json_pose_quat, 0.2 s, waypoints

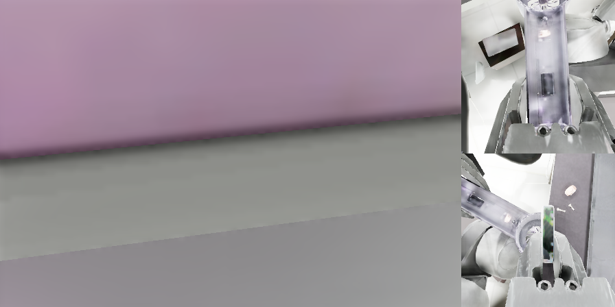R 113 110 20, -5 71 -71, 99 11 4, 10. L 16 158 -29, 61 -26 -75, -38 -92 0, 38. Camera 636 -47 394, -82 19 -54, 23 97 0
{"right": {"position": [0.113, 0.110, 0.020], "rotation": [0.273, -0.611, -0.693, -0.270], "gripper": 0.010}, "left": {"position": [0.016, 0.158, -0.029], "rotation": [0.071, 0.918, -0.182, 0.344], "gripper": 0.038}}

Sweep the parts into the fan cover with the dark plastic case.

{"right": {"position": [0.109, 0.108, 0.023], "rotation": [0.275, -0.607, -0.697, -0.264], "gripper": 0.000}, "left": {"gripper": 0.000}}
